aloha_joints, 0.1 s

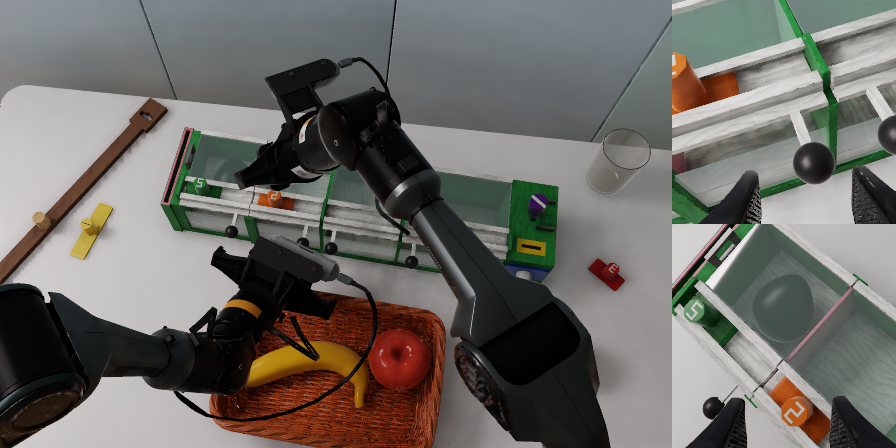R joints 40 134 -126 12 60 -1, 427 89 190, 22 48 -85, 63 -74 -25, 36. L joints -50 115 -38 -49 -45 25, 348 63 98, 80 -20 -57, -30 -95 -9, 35. Camera 20 -35 939, 41 5 -91, 12 -99 0
[-0.866, 2.003, -0.656, -0.864, -0.783, 0.443, 0.35, 0.704, 2.338, -2.207, 0.205, 1.050, -0.010, 0.36]

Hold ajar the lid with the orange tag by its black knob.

[-0.852, 2.030, -0.687, -0.825, -0.793, 0.412, 0.36, 0.704, 2.338, -2.207, 0.205, 1.050, -0.010, 0.36]
